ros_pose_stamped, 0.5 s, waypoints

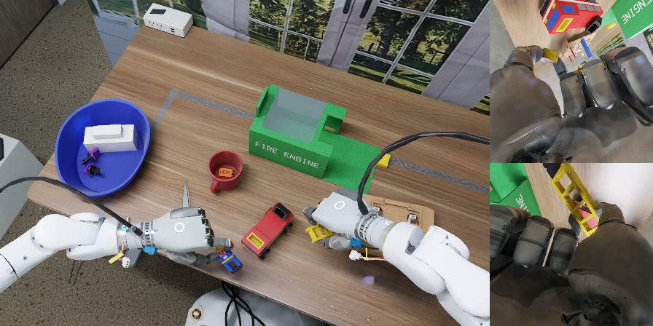R 429 -40 172, 9 -2 -100, -70 -71 -5, 30, tips -57 -142 233, -54 -182 235, -23 -142 136, -2 -144 133, 17 -151 126. L 322 147 131, 27 -44 -86, 69 -53 49, 16, tips -75 150 217, -76 177 219, -45 148 126, -24 150 123, -4 157 116. Camera 111 14 1034, 43 16 -89, 35 -94 0
right_pose: {position: {x: 0.4286, y: -0.0403, z: 0.1719}, orientation: {x: -0.923, y: 0.382, z: -0.048, w: 0.009}}
right_gripper: {position: 0.0297}
right_thumb: {thumb_x: -0.0567, thumb_y: -0.1422, thumb_z: 0.2334}
right_index: {index_x: -0.0540, index_y: -0.1816, index_z: 0.2348}
right_middle: {middle_x: -0.0230, middle_y: -0.1422, middle_z: 0.1361}
right_ring: {ring_x: -0.0022, ring_y: -0.1441, ring_z: 0.1329}
right_little: {little_x: 0.0172, little_y: -0.1505, little_z: 0.1256}
left_pose: {position: {x: 0.3222, y: 0.1471, z: 0.1311}, orientation: {x: 0.876, y: 0.403, z: 0.030, w: 0.264}}
left_gripper: {position: 0.0163}
left_thumb: {thumb_x: -0.0747, thumb_y: 0.1505, thumb_z: 0.2165}
left_index: {index_x: -0.0759, index_y: 0.1769, index_z: 0.2188}
left_middle: {middle_x: -0.0449, middle_y: 0.1478, middle_z: 0.1256}
left_ring: {ring_x: -0.0240, ring_y: 0.1504, ring_z: 0.1232}
left_little: {little_x: -0.0044, little_y: 0.1570, little_z: 0.1160}

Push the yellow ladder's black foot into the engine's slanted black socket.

right_pose: {position: {x: 0.4025, y: 0.0692, z: 0.1718}, orientation: {x: -0.971, y: 0.210, z: 0.104, w: 0.038}}
right_gripper: {position: 0.0000}
left_pose: {position: {x: 0.3244, y: 0.1475, z: 0.1319}, orientation: {x: 0.874, y: 0.404, z: 0.032, w: 0.267}}
left_gripper: {position: 0.0000}
left_thumb: {thumb_x: -0.0748, thumb_y: 0.1504, thumb_z: 0.2166}
left_little: {little_x: -0.0045, little_y: 0.1571, little_z: 0.1159}
